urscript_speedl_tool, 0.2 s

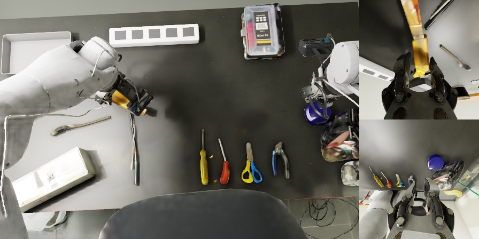R 340 804 220, 0 100 0, 100 0 9, 20. L -191 919 262, 1 100 -1, -60 0 -80, 44. Camera 969, 0 98 20, 100 0 0

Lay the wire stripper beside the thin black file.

speedl(in_tool([0.000, 0.000, 0.000, 0.00, 0.00, 0.00]), a=5) # right
rq_move(210) # right
speedl(in_tool([-0.004, -0.001, -0.005, -0.01, -0.02, 0.02]), a=5) # left
rq_move(255) # left
